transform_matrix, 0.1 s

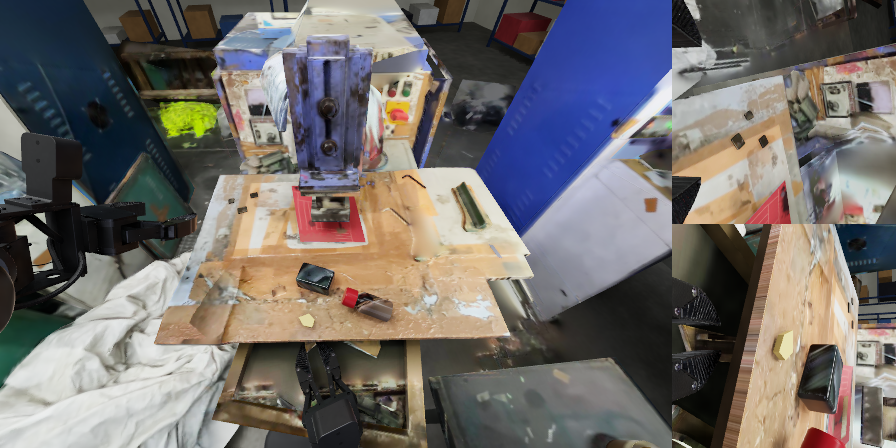R 268 78 -58, 87 34 -37, 36 -93 -1, 22. L 478 350 116, 78 -18 -60, -23 -97 -2, 105. Camera 151 30 482, 63 0 -78, 0 -100 0
right matrix: 0.350 0.359 0.865 0.268 0.128 -0.933 0.336 0.078 0.928 -0.007 -0.373 -0.058; gripper: 0.022
left matrix: 0.579 -0.232 0.782 0.478 -0.151 -0.973 -0.177 0.350 0.802 -0.015 -0.598 0.116; gripper: 0.105

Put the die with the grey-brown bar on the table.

right matrix: 0.351 0.312 0.883 0.287 0.101 -0.950 0.295 0.087 0.931 -0.014 -0.365 -0.067
